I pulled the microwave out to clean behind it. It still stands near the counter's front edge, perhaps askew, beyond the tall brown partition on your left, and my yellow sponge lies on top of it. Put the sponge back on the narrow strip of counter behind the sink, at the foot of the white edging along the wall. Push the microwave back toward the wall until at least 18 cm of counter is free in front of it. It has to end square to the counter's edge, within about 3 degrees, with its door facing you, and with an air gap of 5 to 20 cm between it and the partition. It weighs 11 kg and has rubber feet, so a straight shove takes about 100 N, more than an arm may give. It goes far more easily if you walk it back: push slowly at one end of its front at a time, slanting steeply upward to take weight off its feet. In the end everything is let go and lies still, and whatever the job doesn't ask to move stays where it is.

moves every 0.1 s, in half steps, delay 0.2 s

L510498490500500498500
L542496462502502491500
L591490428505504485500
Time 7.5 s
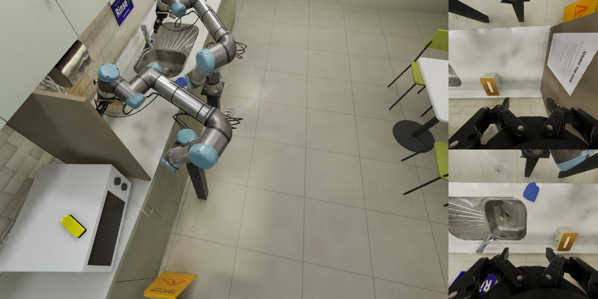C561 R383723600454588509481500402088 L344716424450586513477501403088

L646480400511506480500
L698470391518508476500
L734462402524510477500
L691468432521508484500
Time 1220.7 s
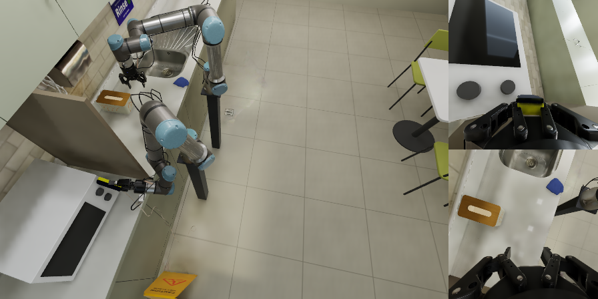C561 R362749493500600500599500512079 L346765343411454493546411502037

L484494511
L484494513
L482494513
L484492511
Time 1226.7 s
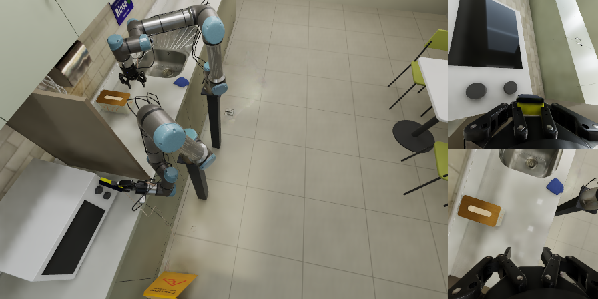C561 R362749493500600500599500512079 L348767343411455495545411501037

L486500501500502500490
L486500501
L488500500
L488500500
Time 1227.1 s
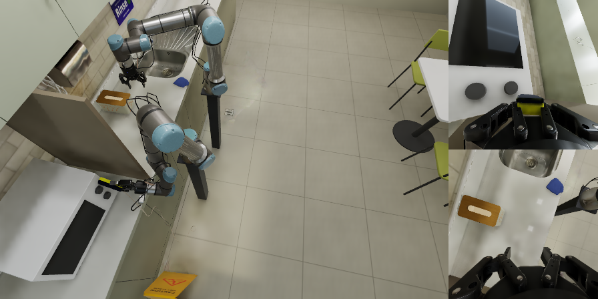C561 R362749493500600500599500512079 L346768343411455496545411501037

L490500500
L492500499
L492498499
L494498501
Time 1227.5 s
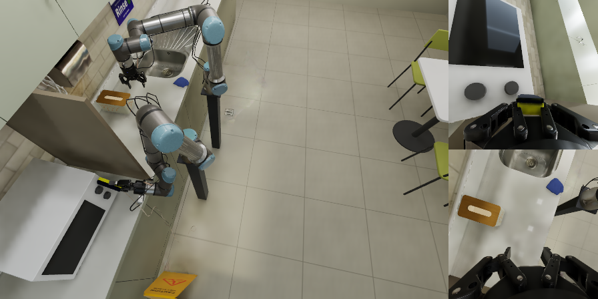C561 R362749493500600500599500512079 L345768343411455496545411501037

L494498501
L494496501
L494496503
L494494503
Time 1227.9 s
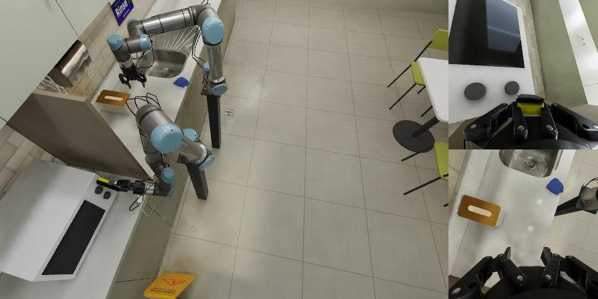C561 R362749493500600500599500512079 L345768344411455496545411501037

L496494503
L494494503
L495492505
L495492505
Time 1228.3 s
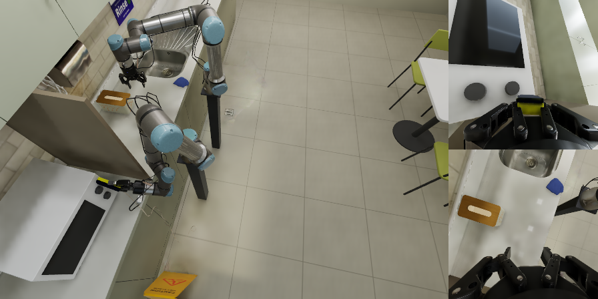C561 R362749493500600500599500512079 L344768343411455496545411501037

L493492505
L493492507
L491492508
L493492507
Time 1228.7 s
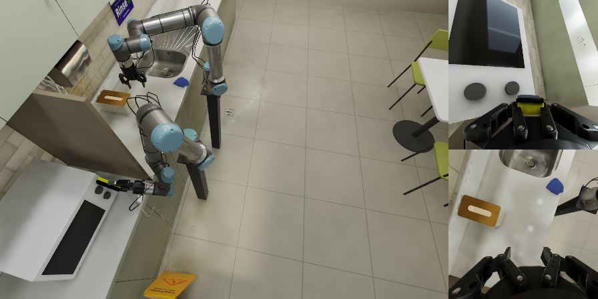C561 R362749493500600500599500512079 L344768343411455495545411501037

L493492507
L493494505
L493494505
L493494505
L493494505
L492494503
L492494503
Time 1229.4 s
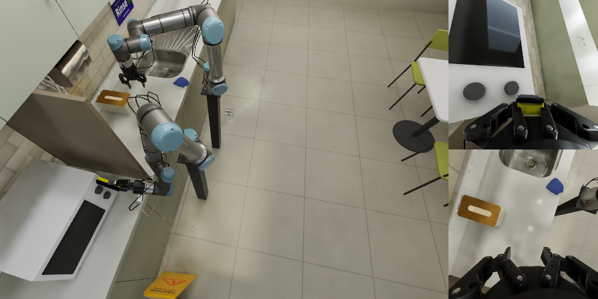C561 R362749493500600500599500512079 L344767344411455496545411501037

L493494505
L493494505
L493494505
L492496503
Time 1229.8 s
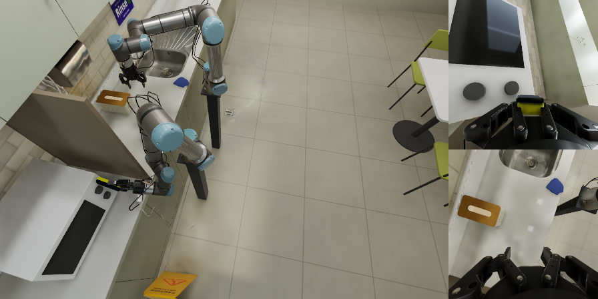C561 R362749493500600500599500512079 L344767344411455495545411501037

L493496505
L493494505
L491494506
L491494506
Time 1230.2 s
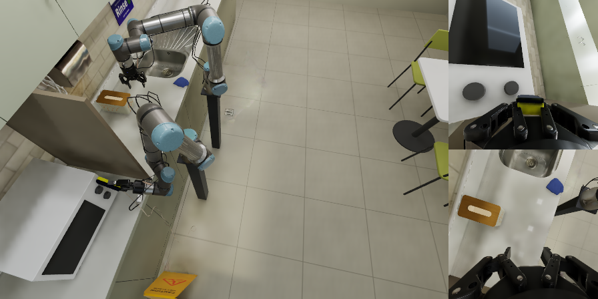C561 R362749493500600500599500512079 L344767344411455496545411501037

L491494508498502500490
L491492508
L489492508
L489492508
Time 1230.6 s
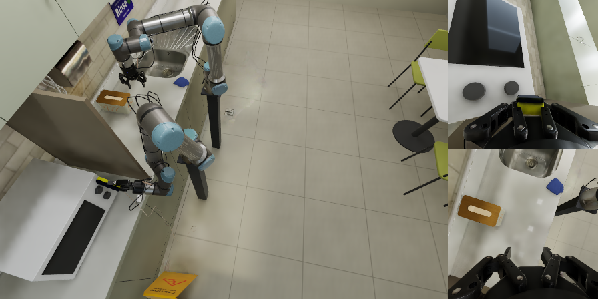C561 R362749493500600500599500512079 L344767344411455495545411501037

L489492508
L489492508
L487492508
L487492508498502500490
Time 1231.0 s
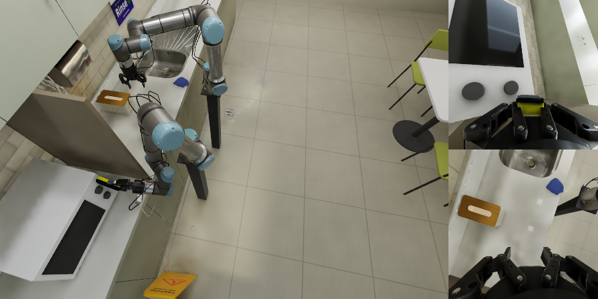C561 R362749493500600500599500512079 L344767344411455496545411501037

L488492510
L488492510
L485492509
L485492509
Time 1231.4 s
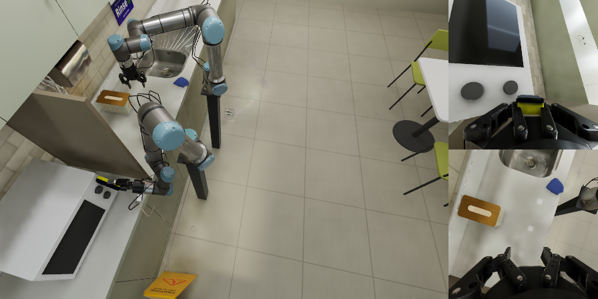C561 R362749493500600500599500512079 L344766344411455496545411501037

L485492509
L486492511498504502490
L483492509
L500500500500500500490
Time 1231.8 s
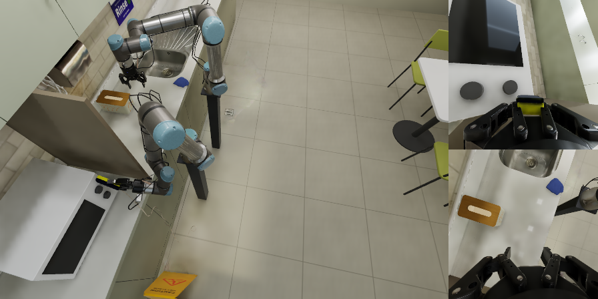C561 R362749493500600500599500512079 L344766345411456497544410501037

hold
hold
hold
L502500498
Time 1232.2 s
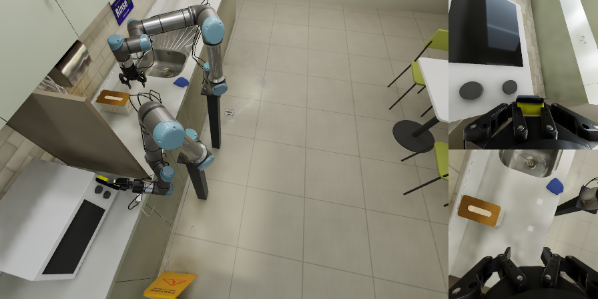C561 R362749493500600500599500512079 L344766345411455497545410501037

hold
L504498497
L506498497
L506496497
L506496497
L504496497
L504496499
L502496500
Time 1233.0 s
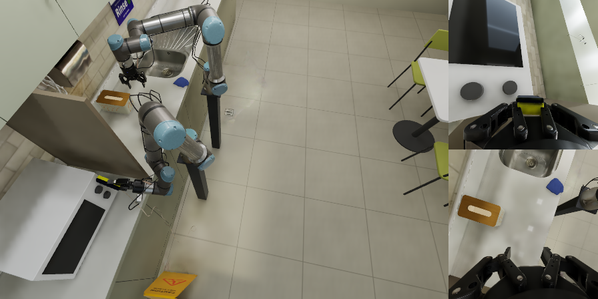C561 R362749493500600500599500512079 L344766345410456496544410501037

hold
hold
hold
hold
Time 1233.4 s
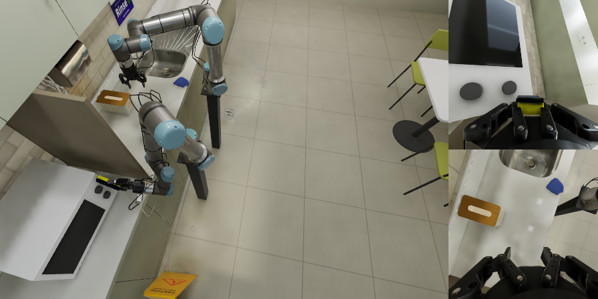C561 R362749493500600500599500512079 L344766344410456496544410501037

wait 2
L500500502
L499498504500502502490
L499498506
L499496508498504502490
L499496508
L499496508498504502490
L499496508
